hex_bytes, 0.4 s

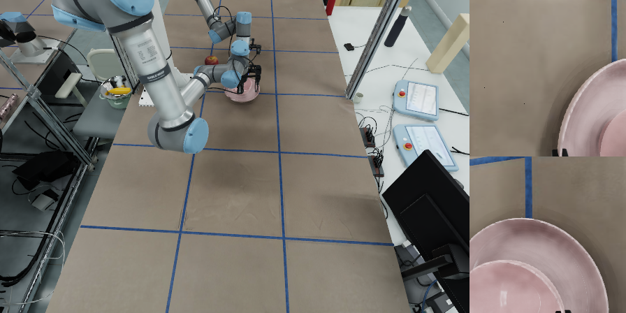R 26 946 1060, 2 97 23, -6 23 -97, 5. L 37 975 1211, -2 92 -38, -6 -38 -92, 5. Camera 1004, 0 83 56, 100 0 0

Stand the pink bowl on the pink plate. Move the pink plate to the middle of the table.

7FA8067AF800800800AEE800800800800800800B6D
